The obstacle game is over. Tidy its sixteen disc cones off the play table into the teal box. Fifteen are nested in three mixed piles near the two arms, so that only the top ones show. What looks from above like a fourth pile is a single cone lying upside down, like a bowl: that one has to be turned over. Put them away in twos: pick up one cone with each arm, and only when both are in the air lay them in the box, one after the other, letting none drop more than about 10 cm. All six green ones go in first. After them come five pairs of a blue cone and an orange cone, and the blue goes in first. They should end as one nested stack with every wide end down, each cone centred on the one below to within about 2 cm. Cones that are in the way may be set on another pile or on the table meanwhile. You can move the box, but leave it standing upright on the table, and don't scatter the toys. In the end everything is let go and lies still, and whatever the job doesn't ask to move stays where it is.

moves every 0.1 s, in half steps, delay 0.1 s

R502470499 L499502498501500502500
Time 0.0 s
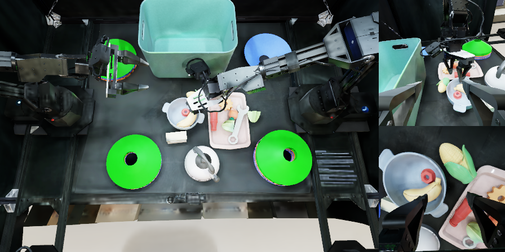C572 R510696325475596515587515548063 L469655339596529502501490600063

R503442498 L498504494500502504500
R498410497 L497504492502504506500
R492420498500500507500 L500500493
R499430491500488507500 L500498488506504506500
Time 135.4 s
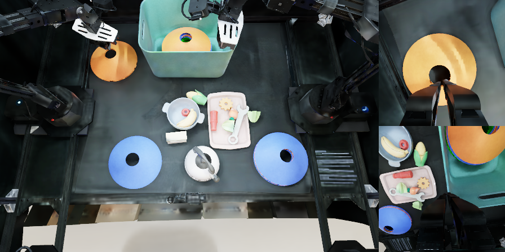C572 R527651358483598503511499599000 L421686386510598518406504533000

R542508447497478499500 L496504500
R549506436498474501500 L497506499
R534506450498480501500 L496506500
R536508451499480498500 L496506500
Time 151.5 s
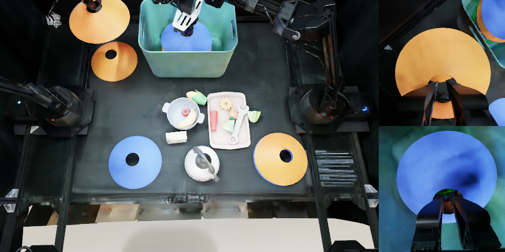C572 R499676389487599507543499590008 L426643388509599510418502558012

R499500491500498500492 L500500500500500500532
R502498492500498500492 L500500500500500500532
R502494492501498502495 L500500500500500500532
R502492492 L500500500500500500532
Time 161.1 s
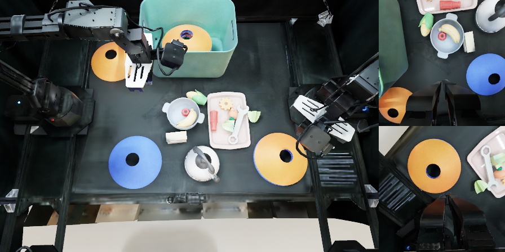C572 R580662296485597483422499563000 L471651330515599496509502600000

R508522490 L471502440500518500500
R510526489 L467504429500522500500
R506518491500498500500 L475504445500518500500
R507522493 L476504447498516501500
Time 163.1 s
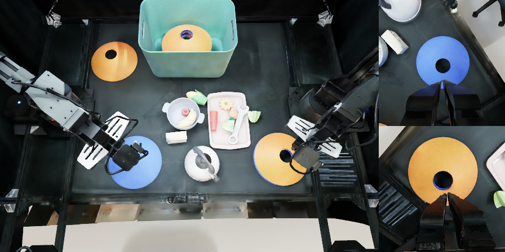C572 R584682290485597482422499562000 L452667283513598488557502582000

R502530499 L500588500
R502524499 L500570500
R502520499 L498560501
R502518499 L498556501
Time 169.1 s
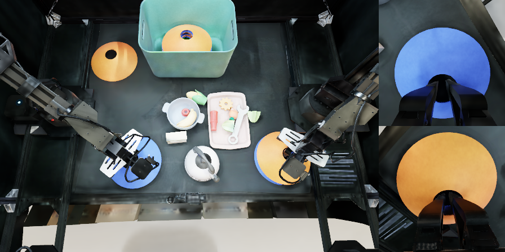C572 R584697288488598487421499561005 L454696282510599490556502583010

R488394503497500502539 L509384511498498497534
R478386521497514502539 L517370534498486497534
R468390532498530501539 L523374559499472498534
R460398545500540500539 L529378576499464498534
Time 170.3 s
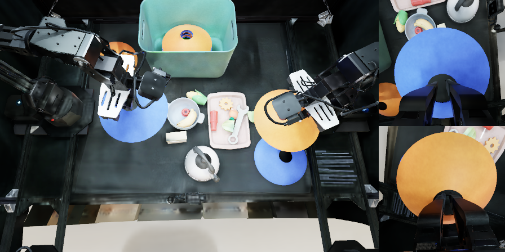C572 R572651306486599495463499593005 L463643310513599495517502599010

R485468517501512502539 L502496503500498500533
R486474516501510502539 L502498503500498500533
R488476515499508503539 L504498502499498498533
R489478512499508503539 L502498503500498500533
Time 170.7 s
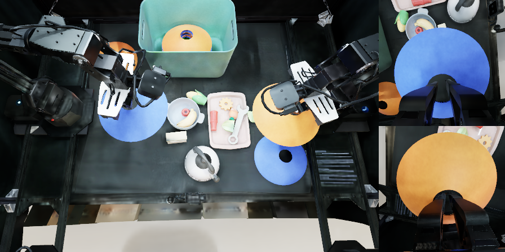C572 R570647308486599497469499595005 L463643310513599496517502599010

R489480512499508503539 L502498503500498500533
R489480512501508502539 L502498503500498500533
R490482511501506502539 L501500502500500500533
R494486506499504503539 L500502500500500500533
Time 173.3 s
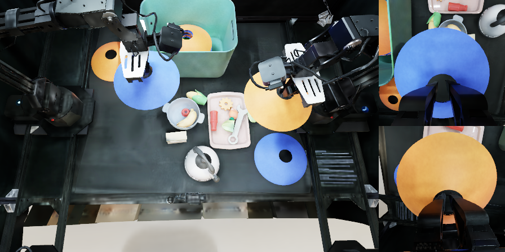C572 R564643317484599499482498598005 L470643335513599498494502600010

R485500514500504500539 L517500553500488500533
R487502513499504498539 L516498551500490500533
R485502517499504498539 L520498558500488500533
R482502523500508500539 L524496575500484500533
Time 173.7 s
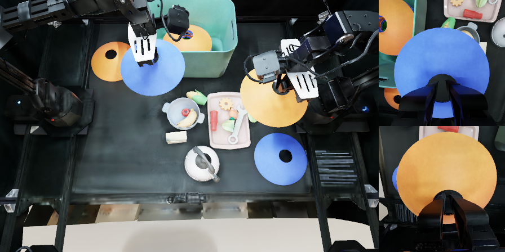C572 R561643320485599499485498599005 L474643346513599500485502599010

R486500516500504500539 L514496552501488497533
R485500514500504500539 L516496551501488497533
R485502517500504500539 L521496560501488497533
R483500522500506500539 L526496574500484500533
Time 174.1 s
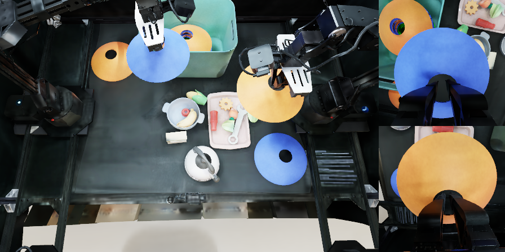C572 R559643323485599500489498599005 L477643357514599501476502597010

R486500516500506500539 L514496552500488500533
R487500513500504500539 L513496551500488500533
R484502515500506500539 L520494558502486499533
R481502522500508500539 L521494574502482499533
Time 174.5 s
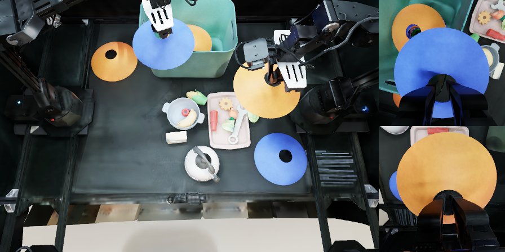C572 R557643326485599501492498600005 L480643367513599502467502594010

R486500516500504500539 L513494554502488499533
R487500517500504500539 L514496552499486498533
R485500517500504500539 L523496559501484497533
R483502522500506500539 L524498575502480499533
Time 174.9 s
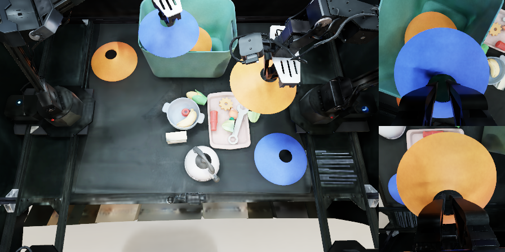C572 R554643329485599502496498600005 L484644378513599503459502591010

R480502525500508500539 L527516566502484499533
R480502525500508500539 L530536552502490499533
R480500525498508501539 L533544541501494497533
R482500523498506501539 L532552525501498497533
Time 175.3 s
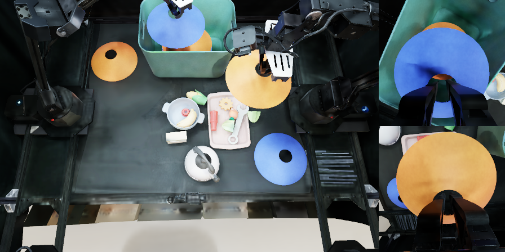C572 R551643333485599502501498600005 L489649389512599504451502587010

R482498523500506500539 L530558514501500497533
R483500522500506500539 L528562506501502497533
R488500515500504500539 L518544498502502499533
R490500514500504500539 L511536495502502499533
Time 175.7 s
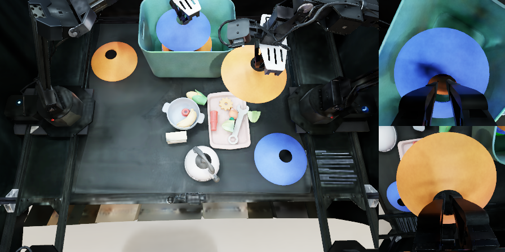C572 R549643336485599503505498600005 L494660393513599504450502587011

R489500512500504500539 L509534492500502500533
R491500513500504500539 L506534491500502500533
R492500510500502500539 L506526491502504499533
R494500509500502500539 L507522489502504499533
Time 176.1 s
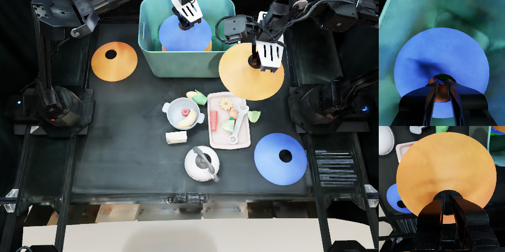C572 R547643338485599503507498600005 L495667394513599504450502586011

R494500509500502500539 L505518490500504500533
R495500508500502500539 L504512488500502500533
R494500506500502500539 L502512489500502500533
R496500505500502500539 L505510490502504499533
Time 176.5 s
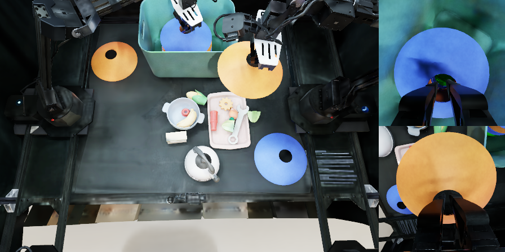C572 R546643339486599503508498600005 L496671394512599504450502587011

R496500505500502500539 L505506490502504499533
R498498504500500500539 L504504488500504500488
R499498503500500500539 L501502490500502500488
R501500502500500500539 L501498490500502500493
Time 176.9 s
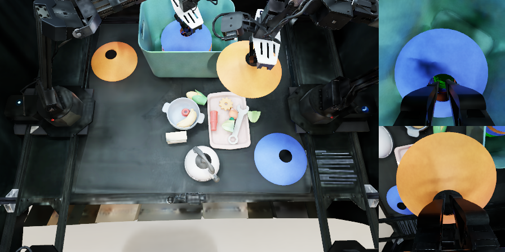C572 R546643340486599503509498600006 L497673394512599504450502587004

R500500500500500500539 L500496488
R500500500500500500539 L500496488
R500500500500500500539 L500500500500500500500
R500500500500500500539 L500500500
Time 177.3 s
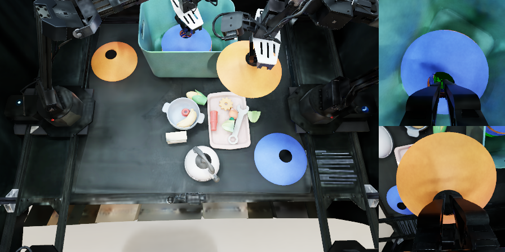C572 R546643340486599503509498600006 L496674394512599504450502587000

R500500500500500500539 L501496497
R500500500500500500539 L502488499
R500500500500500500539 L501488497
R500500500500500500539 L491462496
R500500500500500500539 L476434496501498497500
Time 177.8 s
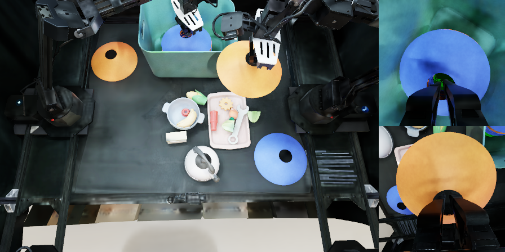C572 R546643340486599503509498600006 L496675394511599504450502587000

R500500500500500500539 L473416496
R483500525500506500539 L458412498504496495500
R464500549500510500539 L443418496504494495500
R455500564501514502539 L433428495504494495500
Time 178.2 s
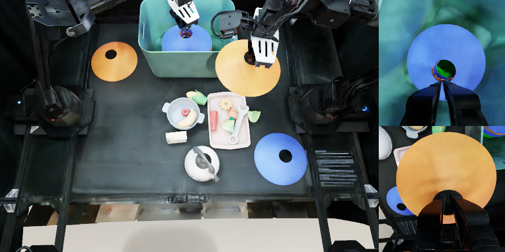C572 R544643342486599504511498599006 L491666393511599504449502586000

R453498568499516503539 L425438493502490496500
R452496566499516503539 L421450491502488496500
R452496566499516503539 L422456493502486496500
R454498565501514502539 L422464493503480498500
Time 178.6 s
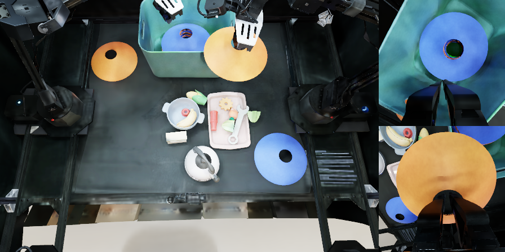C572 R535643354486599505521498598006 L479657392513599506444503583000

R452498566501514502539 L421472491502474499500
R454496565501514502539 L423478490502474499500
R453494568499516503539 L418484490502472499500
R453492568499516503539 L416490491502472499500
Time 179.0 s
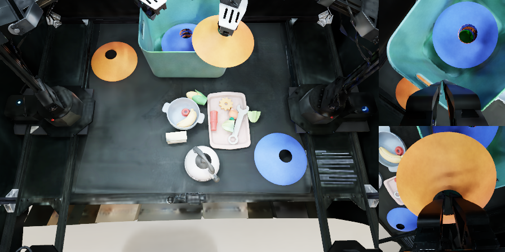C572 R527644365486599506529498596006 L466652390513599508432503574000

R454494565501516502539 L415494490502472499500
R454498565501516502539 L416500491502472499500
R451500562502516503539 L416504491502472499500
R454500562500518504539 L418504490502472499500
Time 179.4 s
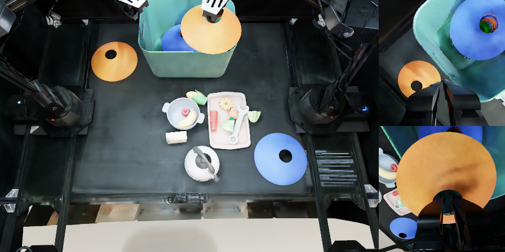C572 R518644377486599507537498593006 L452651389512599511420503561000

R453514553501512502539 L423512490500472500500
R452528544501508502539 L426518492501472502500
R453536534501506502539 L431524492501472502500
R456544521501502502539 L436532493501476502500
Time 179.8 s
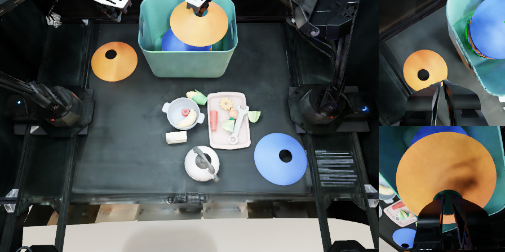C572 R509650386487599508543498590006 L438652387511598514411503545000

R461550513501500502539 L442540494500478500500
R464550506501498502539 L446544494500480500500
R474530500502498503539 L462534496498486501500
R483522496502498503539 L472534497499494503500
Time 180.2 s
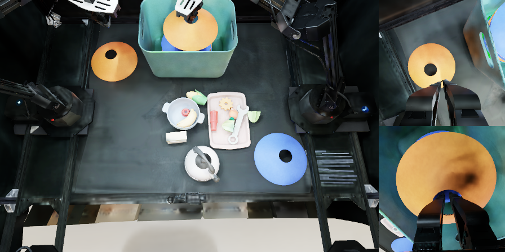C572 R502661389488599507544499590006 L429657386510598517406504533000

R490520495502498503539 L476540496
R492528491501498502539 L477542498
R491524489500498500539 L480538498
R494518490500498500539 L482532497
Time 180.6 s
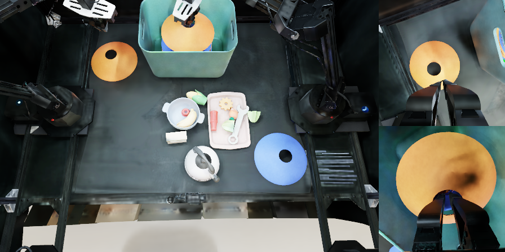C572 R500667390487599508544499590006 L425663386510598517405504531000

R496512490501500502539 L483528496
R495508489501498502539 L486526497
R496504490501498502539 L487524499
R499504491501500502539 L488524496
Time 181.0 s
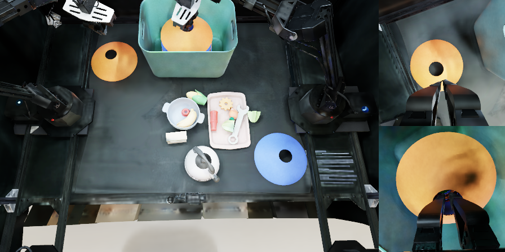C572 R499671390487599507543499590006 L424666386510598517405504531000

R499504491501500502539 L488522496
R500498493501500502494 L492516495
R500492493501500502494 L493512497
R501490494 L494510499
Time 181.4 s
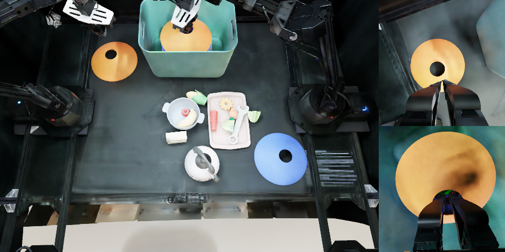C572 R499673390487599507543499590002 L423668385510598517405504531000

R500490493 L494510499
R500488493 L496508498
R500488493 L497506499
R500500500500500500500 L500500500
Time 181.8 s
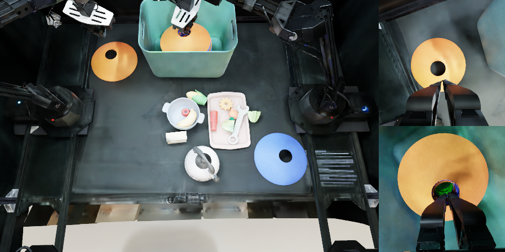C572 R499673390487599507543499590000 L422669385509598517405504531000

hold
hold
hold
hold
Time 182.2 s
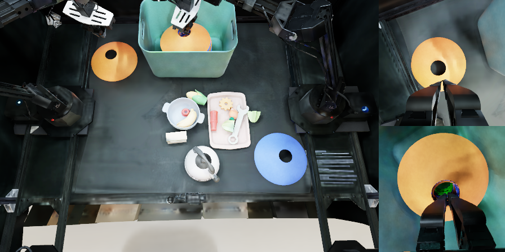C572 R499674390488599507543499590000 L422669385509598516405503531000

hold
L503498501
L501498502
R510472489 L501502502
R518446479500498500500 L500508500
R523424473 L498512501
R531418459502494503500 L497516499
R538426448503494505500 L496520498
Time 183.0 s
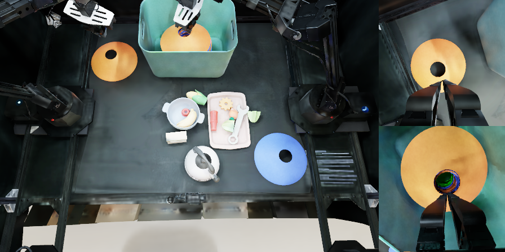C572 R502668387489599507543499590000 L423669386509598517405503532000

R545436441503494505500 L493522497
R534454457502494503500 L492518495
R536462456500492504500 L492518495
R543468449499488503500 L492518495
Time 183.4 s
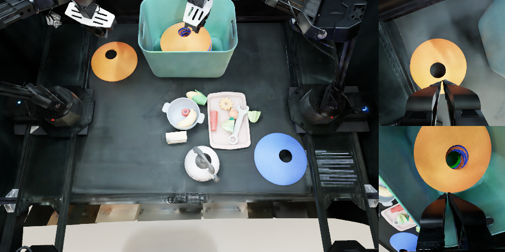C572 R509659379487599507539499592000 L422671386509598517405503532000

R550462440500482504500 L492520495
R536470451502486503500 L492518495
R536480449501484502500 L492518495
R545488443498480501500 L493518497
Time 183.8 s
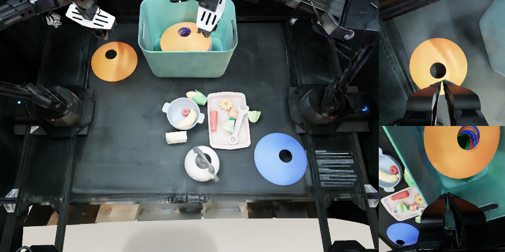C572 R516655371486599506532499595000 L422673386509598517405503532000

R554486435499476503500 L492522498
R538488452499484503500 L493518497
R539494449499484503500 L492518495
R545500443498482501500 L492518495
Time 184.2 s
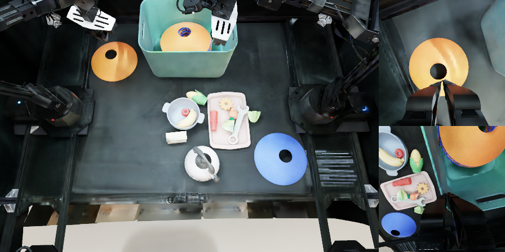C572 R524653362484599505521499598000 L422675386509598517405503532000

R553500434498478501500 L492520495
R539502449500482500500 L492516495
R539504449500484500500 L492518495
R546506445498482501500 L492518495
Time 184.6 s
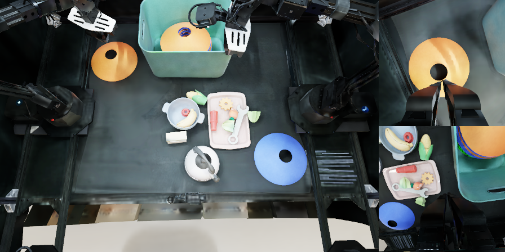C572 R532652354483599503510499599000 L422676386509598517405503532000

R552502436498478501500 L494520494
R537504450500482500500 L492518495
R537506450499482498500 L492518495
R546510445499480498500 L491520494
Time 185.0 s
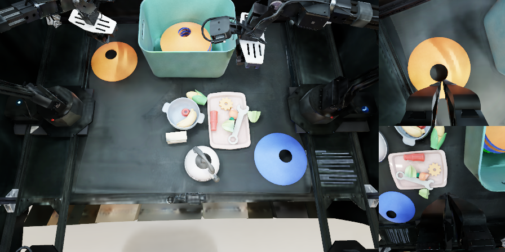C572 R539652345482598501499499600000 L422678386509598517405503532000

R552506436497478499500 L492520495
R537508450497484499500 L491518494
R538510452499484498500 L492516495
R546512445499482498500 L492518495
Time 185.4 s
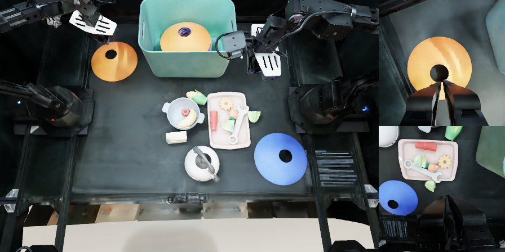C572 R547652336481598498488499599000 L421680386509598517405503532000

R554510435499478498500 L492520495
R538510452501484497500 L493516493
R538510455500484496500 L491516494
R545514448500482496500 L491518494
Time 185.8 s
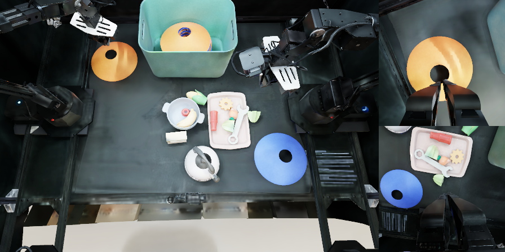C572 R555651328479598496477499597000 L421682386509598517405503532000

R552512436500478496500 L494518494
R538512452500484496500 L494516494
R539520454500484496500 L493516493
R544526451501482497500 L491518494
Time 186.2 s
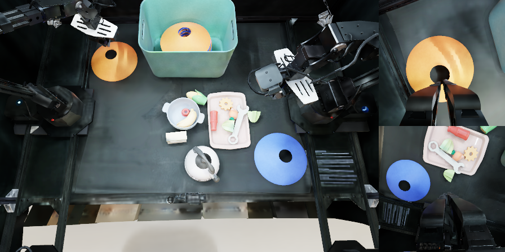C572 R562652319479598493466499594000 L421683386509598517405503532000

R550530437501476497500 L492518495
R537524453502482496500 L492516495
R534534457502482496500 L492516495
R538544455502480496500 L491516494
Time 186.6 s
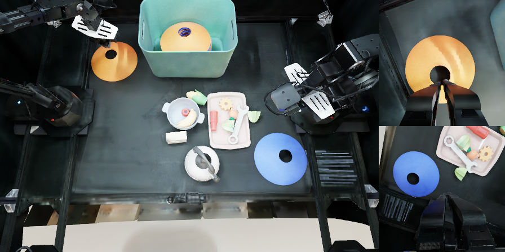C572 R570654310480597490455499589000 L421685386509598517405503532000

R543552444501474497500 L491518494
R531542459502482496500 L491516494
R527548464502484496500 L493516493
R529560463502482496500 L493518493
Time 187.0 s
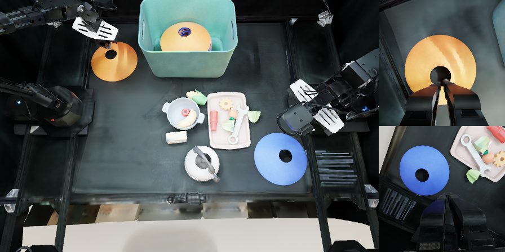C572 R576660303480597487444499583000 L421686386509598517405503532000

R534572457502476496500 L493518493
R525556468503484498500 L494514494
R521560473503484498500 L494516494
R522574474505484497500 L491518494
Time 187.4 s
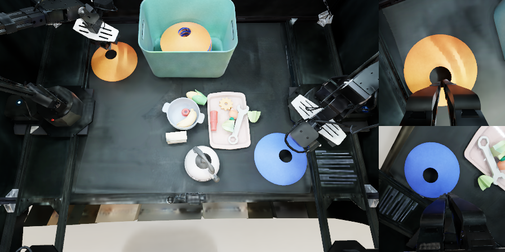C572 R580669297481597484435499576000 L421688387509598517405503532000

R522582472505482497500 L490520492
R518566479504486495500 L490516492
R515560486504488495500 L493514493
R514556489505488497500 L494512494
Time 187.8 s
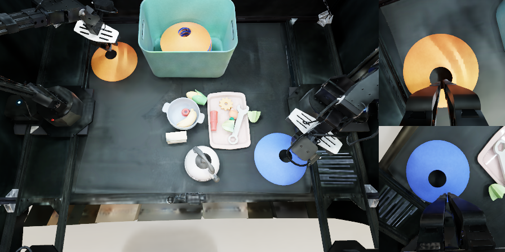C572 R582679293482597483428499569000 L420689387509598517405503532000

R514554489505488497500 L492512495
R512546490503490498500 L491512494
R510540494503492498500 L491512494
R510534496505494497500 L493512493
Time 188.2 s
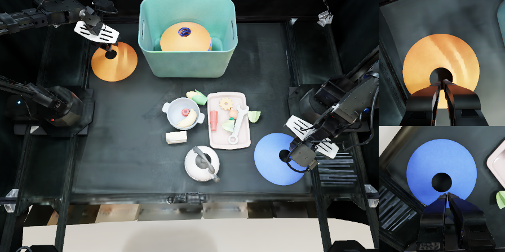C572 R584686290483597482424499565000 L420690387509598517405503532000

R511532498504494495500 L493510493
R508530497505494497500 L493510493
R506530498505494497500 L493510493
R509532499505494497500 L493510493
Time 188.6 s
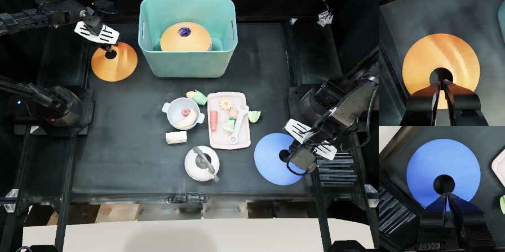C572 R584689289483597481422499563000 L420691387509598517405503532000

R508526502504496495500 L494508494
R508520502504498495500 L496504498
R507516503505500497500
R508516505505500497500
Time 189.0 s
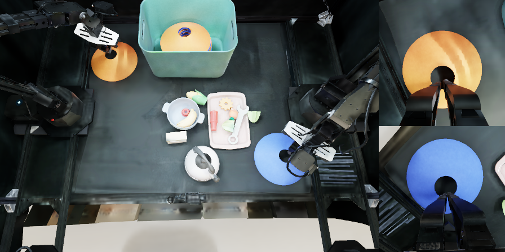C572 R584691289483597481421499562000 L419692386509598516405503532000

R506514506505498497500
R505514504504500495500
R505510504
R501506502
